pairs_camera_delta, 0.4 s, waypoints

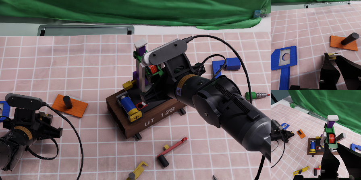R 50 -30 774, -37 -20 91, 86 -45 25, 32. L -241 74 928, 14 -25 96, 98 17 -10, 21. Camera 861, 0 -49 -87

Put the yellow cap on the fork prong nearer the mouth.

R: grip=+14 | L: position x=+0 y=+0 z=+0 grip=-21
